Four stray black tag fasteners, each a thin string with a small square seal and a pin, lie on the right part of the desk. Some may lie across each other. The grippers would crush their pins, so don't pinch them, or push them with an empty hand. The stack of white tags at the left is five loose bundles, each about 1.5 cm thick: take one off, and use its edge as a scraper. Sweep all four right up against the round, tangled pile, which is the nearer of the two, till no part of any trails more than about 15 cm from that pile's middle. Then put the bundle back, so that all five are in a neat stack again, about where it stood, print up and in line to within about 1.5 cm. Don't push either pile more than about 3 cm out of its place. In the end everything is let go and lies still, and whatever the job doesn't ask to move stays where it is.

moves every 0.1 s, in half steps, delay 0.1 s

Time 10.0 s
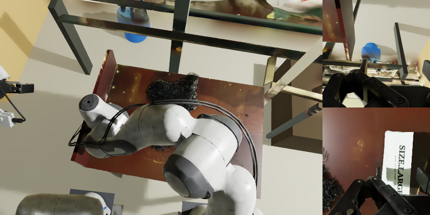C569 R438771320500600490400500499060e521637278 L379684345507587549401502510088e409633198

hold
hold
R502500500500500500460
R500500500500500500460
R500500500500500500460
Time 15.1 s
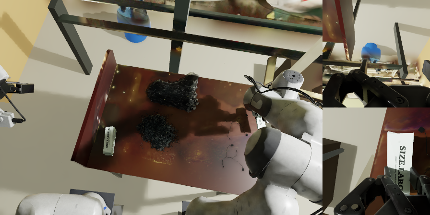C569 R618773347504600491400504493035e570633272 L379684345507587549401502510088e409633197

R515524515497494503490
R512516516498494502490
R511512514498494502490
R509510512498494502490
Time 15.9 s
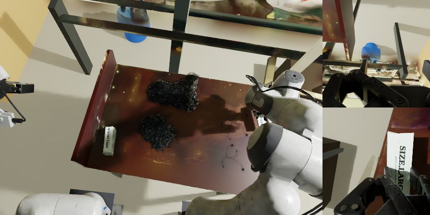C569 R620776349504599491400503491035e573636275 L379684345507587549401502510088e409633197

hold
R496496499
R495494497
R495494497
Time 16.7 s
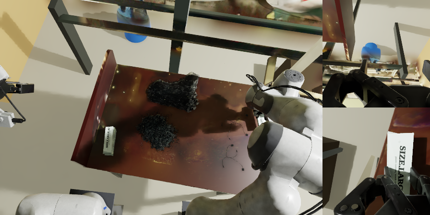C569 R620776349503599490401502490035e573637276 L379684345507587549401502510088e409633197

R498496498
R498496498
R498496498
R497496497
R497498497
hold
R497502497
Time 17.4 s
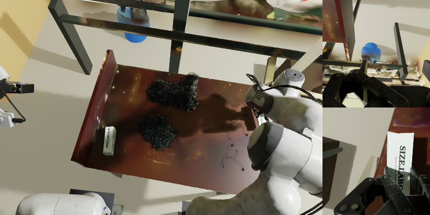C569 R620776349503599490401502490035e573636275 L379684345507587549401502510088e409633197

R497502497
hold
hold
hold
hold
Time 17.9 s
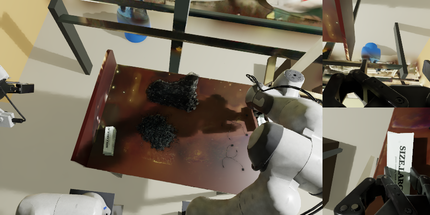C569 R620776349503599490401502490035e573636275 L379684345507587549401502510088e409633197

hold
R498512498
R497526497500502500490
R496540493
R497550495502504500490
R502554502
R505552505
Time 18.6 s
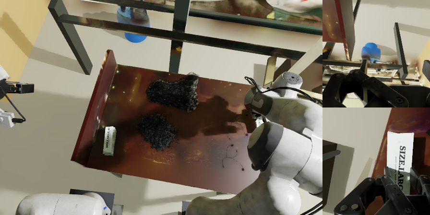C569 R618780346502599489400501490035e574637276 L379684345507587549401502510088e409633197

R510544508
R510534510
R508526510
R504520511
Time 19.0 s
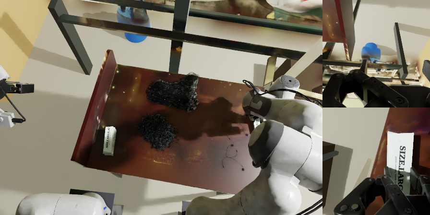C569 R618784346501599489400500491035e575638277 L379684345507587549401502510088e409633197

R496518511
R484516510
R467516507
R454514506
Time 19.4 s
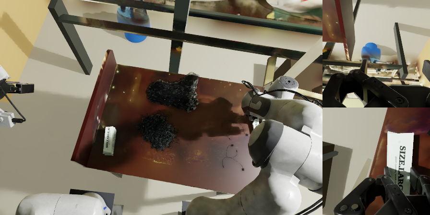C569 R616785346501599489400500491035e574638278 L379684345507587549401502510088e409633197

R442512504
R435506502
R430504499503498495490
R428504497
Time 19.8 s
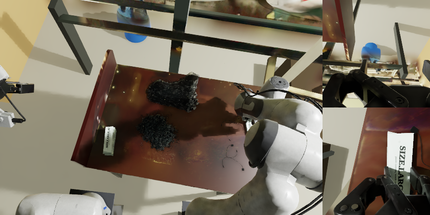C569 R607786346501599489400500491035e571637278 L379684345507587549401502510088e409633197

R429504495503498495490
R429504495
R431504492
R431506494503498495490
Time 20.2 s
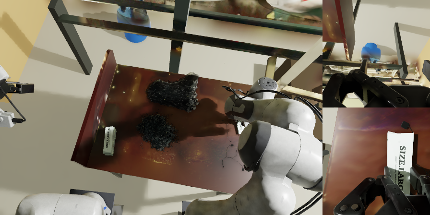C569 R595786345501599489400500491035e567635277 L379684345507587549401502510088e409633197

R431506494503496495490
R429506495503496495490
R429506495501496496490
R429506495
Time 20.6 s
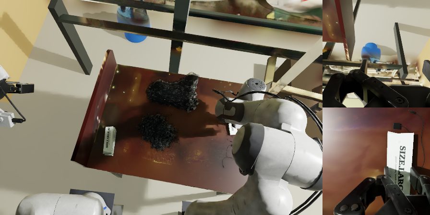C569 R584786344501599489401500490035e563633277 L379684345507587549401502510088e409633197

R430504497
R432504496503498495490
R432504496503498495490
R432504496505498495490
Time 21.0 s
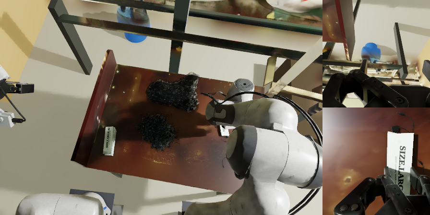C569 R574786343502599488401500489035e559632276 L379684345507587549401502510088e409633197

R430504497505498495490
R430504497503498495490
R428504497
R430504499503496497490
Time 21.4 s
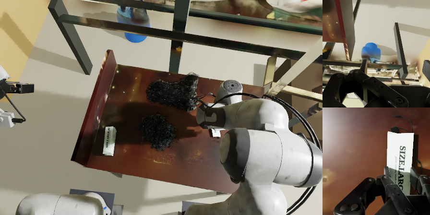C569 R563786342502599488401501488035e555631275 L379684345507587549401502510088e409633197

R431504500503496497490
R431504500505498497490
R431504500505498497490
R428506499505498497490
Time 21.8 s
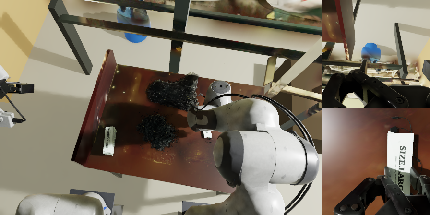C569 R552786341502599488401501487035e551630275 L379684345507587549401502510088e409633197

R428506499
R428506499
R428506499503496497490
R428508499
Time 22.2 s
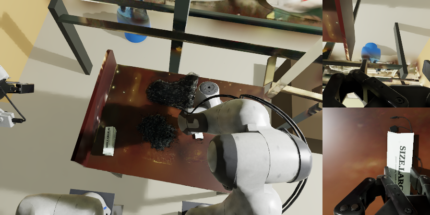C569 R541786340503599489401501486035e548630275 L379684345507587549401502510088e409633197

R426508499
R426508499
R433508500
R437508501503496497490
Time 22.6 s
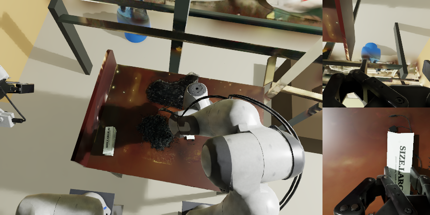C569 R530786338503599489401501485035e544630275 L379684345507587549401502510088e409633197

R449508503
R458510505
R471510506
R479512508
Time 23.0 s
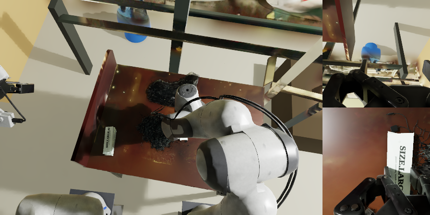C569 R524786337503599489401502484035e542630275 L379684345507587549401502510088e409633197

R490488510
R499464513
R523436503502502498490
R547414490502506498490
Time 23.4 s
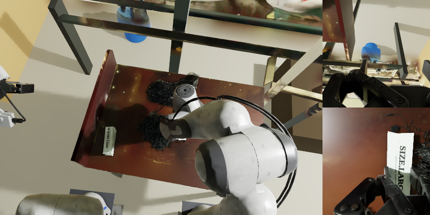C569 R523783338504599490401502484035e542629272 L379684345507587549401502510088e409633197

R570428473502508498490
R585450459502508500490
R589476448500508500490
R567494459498506500490
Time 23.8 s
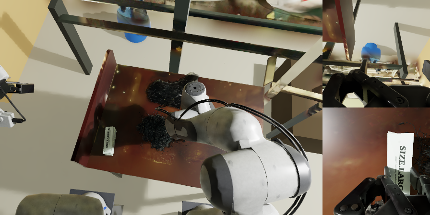C569 R534775334504599490401503490035e544624264 L379684345507587549401502510088e409633197

R566500463500506500490
R569500469502508500490
R579500467504510501490
R563500478504506501490
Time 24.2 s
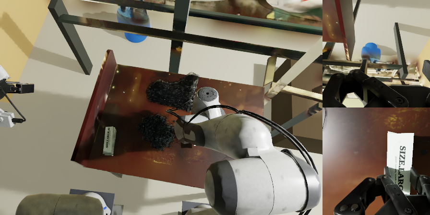C569 R544776327504599487400503495035e545622259 L379684345507587549401502510088e409633197

R565500478506506501490
R569496477506506501490
R578494473506508501490
R563492480506506501490
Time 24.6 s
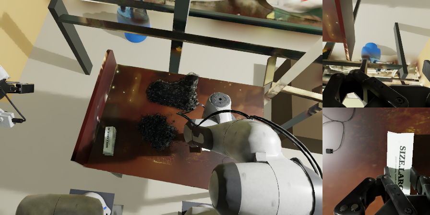C569 R554776321503599487400503500035e547621256 L379684345507587549401502510088e409633197

R567490480506506501490
R571488479506508501490
R580488473506508501490
R566488482506506501490
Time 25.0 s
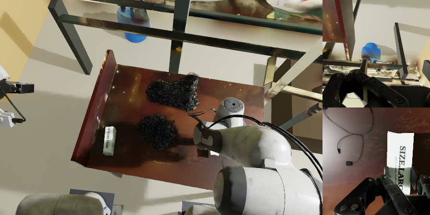C569 R564776316502599487400503506035e549620253 L379684345507587549401502510088e409633197

R567488480506506501490
R571488479506508499490
R582488472506508499490
R567490480506506499490
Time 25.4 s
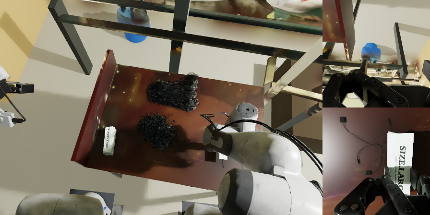C569 R574775311501599487401502512035e551620249 L379684345507587549401502510088e409633197

R573490478506504499490
R577490475505506497490
R590490471505506497490
R573492478505504497490
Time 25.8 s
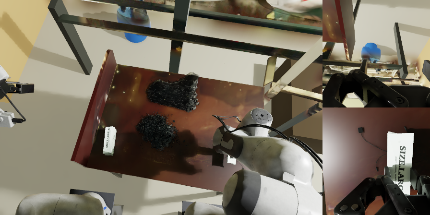C569 R583774306499599488402501517035e552619247 L379684345507587549401502510088e409633197

R577494477505504497490
R579496477503504497490
R584496474503504495490
R577496479503504495490
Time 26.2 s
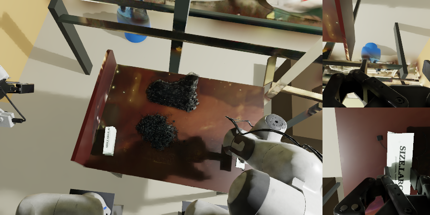C569 R593774300498599488403501523035e554619245 L379684345507587549401502510088e409633197

R572496485503502495490
R566496492503500495490
R560496495503500495490
R557498498503500495490
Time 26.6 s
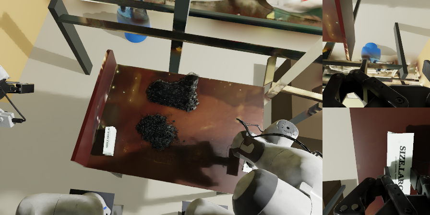C569 R599773296497599489403501526035e555619244 L379684345507587549401502510088e409633197

R551500499
R547500502501498496490
R542502503501496496490
R542502505501496496490
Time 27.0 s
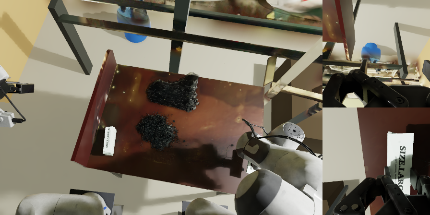C569 R603773295497599489404500528035e556619244 L379684345507587549401502510088e409633197

R544502503501496496490
R546504503
R542504503
R536504507
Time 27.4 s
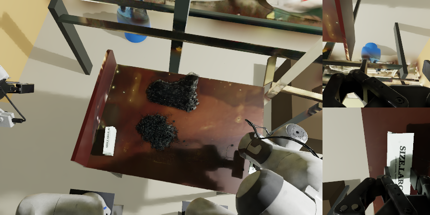C569 R605772294497599490404500528035e556619243 L379684345507587549401502510088e409633197

R532504507501496494490
R531504510501496494490
R500500500500500500490
hold
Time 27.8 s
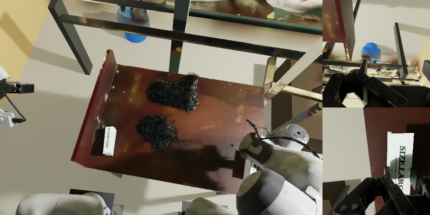C569 R605772294498599490404501528035e557619243 L379684345507587549401502510088e409633197

hold
hold
hold
hold
hold
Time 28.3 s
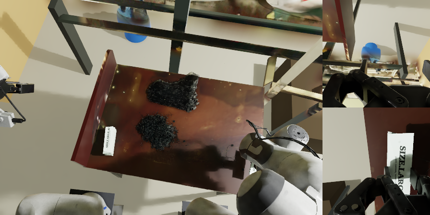C569 R605773293497599489404500528035e557619243 L379684345507587549401502510088e409633197

hold
hold
hold
hold
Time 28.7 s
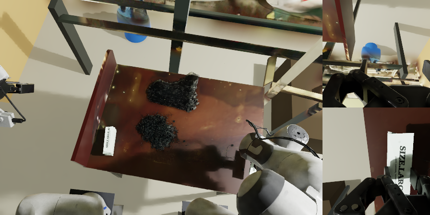C569 R605773294497599489404500528035e557619244 L379684345507587549401502510088e409633197

hold
R507516505
R514536509500502498490
R521558512501502496490
R526574515
R523572513
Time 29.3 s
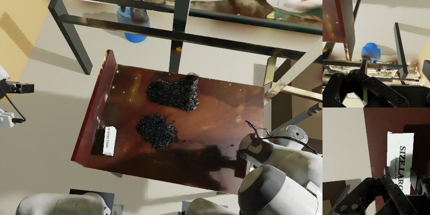C569 R606777294498600491404501529035e559621247 L379684345507587549401502510088e409633197

R519562510
R514546509
R510532510
R503522512
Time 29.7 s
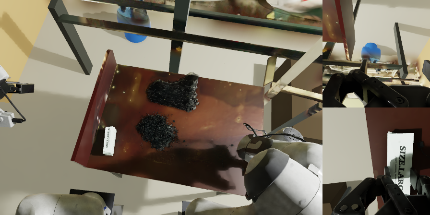C569 R608783294498599489405502530035e563623255 L379684345507587549401502510088e409633197

R497516513
R487514515
R477512517
R463512520502502498490
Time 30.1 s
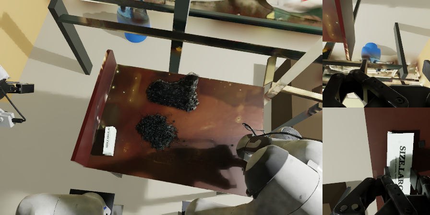C569 R607784295499599489404502529035e564624257 L379684345507587549401502510088e409633197

R452512523
R438512524
R429510523
R425510522
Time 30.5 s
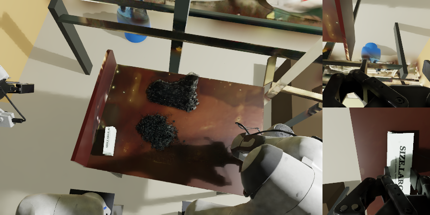C569 R600785299499599489405502530035e562624258 L379684345507587549401502510088e409633197

R425506522502502500490
R423504521
R418502519
R416502520
